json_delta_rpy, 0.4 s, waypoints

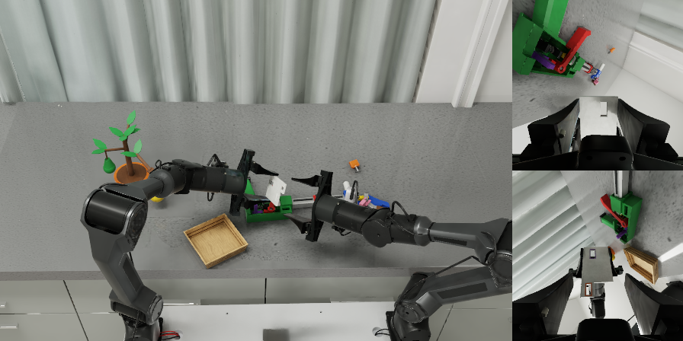R 193 -49 148, 61 75 -25, -59 22 -78, 76. L 257 16 124, 22 -89 -40, 53 -24 81, 56. Camera -653 64 1065, 71 -2 -70, -2 -100 0

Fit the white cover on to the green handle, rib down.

{"right": {"position": {"x": 1.0, "y": 4.0, "z": 7.2}, "rotation": {"roll": 0.7, "pitch": -3.0, "yaw": 0.8}, "grip": 0.77}, "left": {"position": {"x": -0.3, "y": -4.9, "z": 2.1}, "rotation": {"roll": -1.9, "pitch": 1.7, "yaw": -0.5}, "grip": 0.15}}
